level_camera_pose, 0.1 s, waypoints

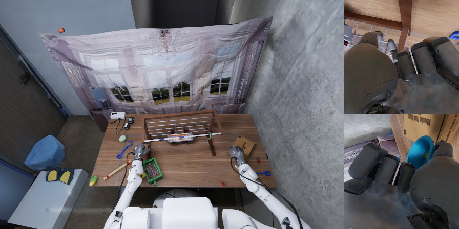R 465 1197 585, 57 69 44, 30 32 -90, 60, tips -58 -135 232, -57 -212 233, -17 -147 130, 6 -146 128, 25 -145 122. L -221 1244 680, 42 82 40, -65 -4 76, 14, tips -75 153 216, -76 176 217, -37 148 124, -17 150 124, 3 154 118. Camera 1346, -2 77 63, 100 3 0
R616799396557569544530532410060t500500500i500500500m500500500r500500500l500500500 L445811420542582540435496576014t500500500i500500500m500500500r500500500l500500500

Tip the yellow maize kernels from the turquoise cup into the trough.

R616799396557569544530532410017t499501500i500501500 L439815428541581542432497573014
